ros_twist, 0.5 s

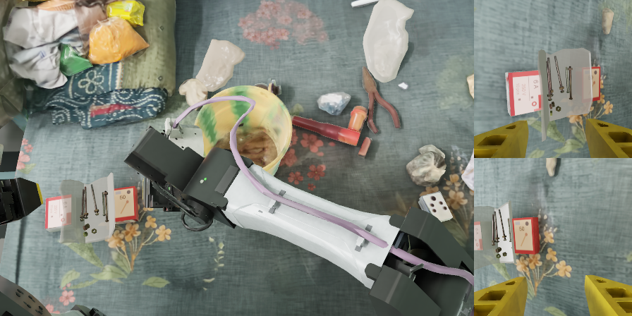R 243 159 138, 28 40 -87, 13 -92 -38, 43. L 222 399 135, 39 -36 -85, 14 -89 44, 41. Camera 1 7 875, 37 6 -93, 3 -100 -5

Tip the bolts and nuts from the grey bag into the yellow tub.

right_twist: {linear: {x: -0.009, y: 0.112, z: -0.064}, angular: {x: 0.11, y: 0.04, z: 0.04}}
right_gripper: {position: 0.036}
left_twist: {linear: {x: -0.010, y: 0.018, z: -0.050}, angular: {x: -0.12, y: 0.02, z: 0.03}}
left_gripper: {position: 0.035}
